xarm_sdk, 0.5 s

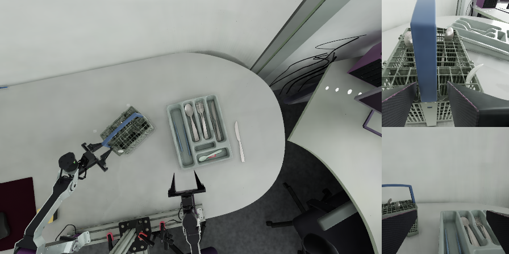R 237 -309 205, 100 -6 -1, -6 -100 0, 89. L 430 32 136, 46 -74 -50, -85 -53 0, 35. Camera 348 -358 1094, 10 -2 -99, -20 -98 0
right.set_servo_cartesian([237.1, -308.8, 204.9, -165.5, -89.3, -17.9])
right.set_gripper_position(850)
left.set_servo_cartesian([429.6, 32.3, 135.5, 179.5, -60.1, -57.5])
left.set_gripper_position(334)

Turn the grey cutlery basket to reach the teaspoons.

left.set_servo_cartesian([430.5, 32.4, 135.4, 179.7, -60.1, -57.5])
left.set_gripper_position(0)
